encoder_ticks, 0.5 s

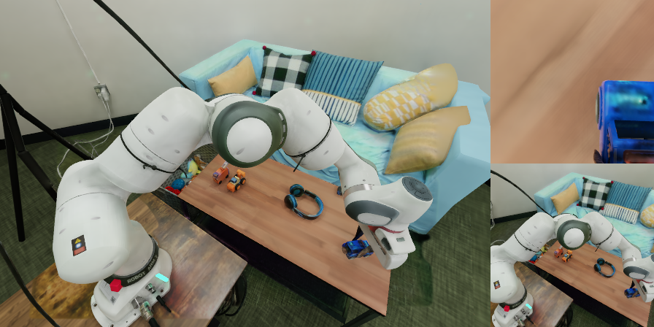R joints -25 54 -27 -88 32 135 26, 453 -512 89, -1 -1 -100, -72 -69 1, 45. Camera 3 -359 820, 56 40 -73, 58 -82 0
1761,2659,1738,1043,2411,3584,2342,45

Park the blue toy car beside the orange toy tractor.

1867,2529,1742,832,2399,3671,2283,0
